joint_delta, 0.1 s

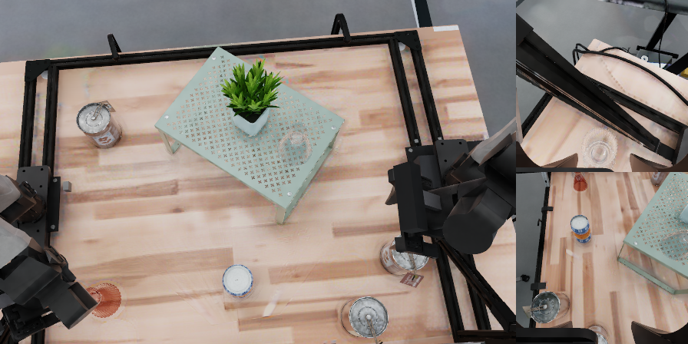R joints 44 61 61 -59 28 39, -118 -257 250, 3 65 -76, 100 -5 -1, 74. L joints -52 85 52 -67 38 103, -203 383 96, -31 56 -77, 86 50 2, 64. Camera -267 -17 993, 32 -2 -95, -5 -100 0

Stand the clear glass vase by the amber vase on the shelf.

L481500479559506462500
